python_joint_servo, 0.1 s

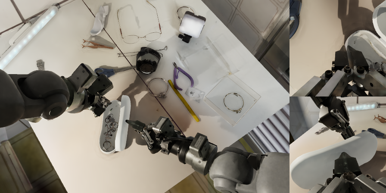R joints 22 27 -97 122 63 16 12, 403 8 76, 48 81 -32, 86 -51 0, 0. L joints -56 -59 113 -109 -111 17 -9, 479 67 22, 30 -36 -88, -76 -65 1, 5. Camera 159 -20 841, 38 -2 -92, 1 -100 3
right.servo_j([0.380, 0.478, -1.700, 2.132, 1.096, 0.283, 0.201])
right.gripper.move(0.000)
left.servo_j([-0.977, -1.024, 1.976, -1.906, -1.945, 0.303, -0.154])
left.gripper.move(0.005)

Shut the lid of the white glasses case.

left.gripper.move(0.014)
